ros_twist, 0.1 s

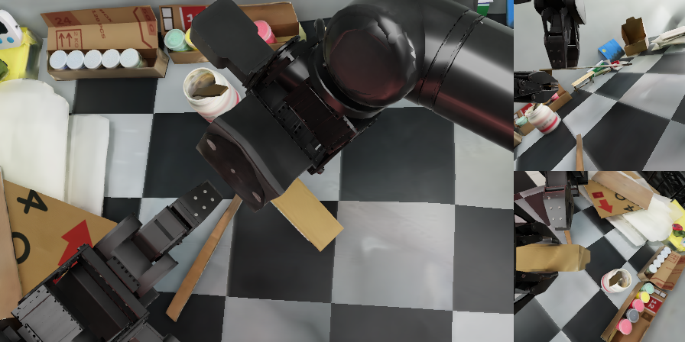R 360 1 156, 5 52 -86, 69 -64 -35, 40. L 320 63 148, 69 -56 -46, -4 60 -80, 0. Camera 131 -213 852, 28 28 -92, -1 -96 -29

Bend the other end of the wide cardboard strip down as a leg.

right_twist: {linear: {x: 0.000, y: 0.000, z: 0.000}, angular: {x: 0.00, y: 0.00, z: 0.00}}
right_gripper: {position: 0.000}
left_twist: {linear: {x: -0.048, y: -0.067, z: 0.005}, angular: {x: 0.05, y: -0.06, z: 0.05}}
left_gripper: {position: 0.000}
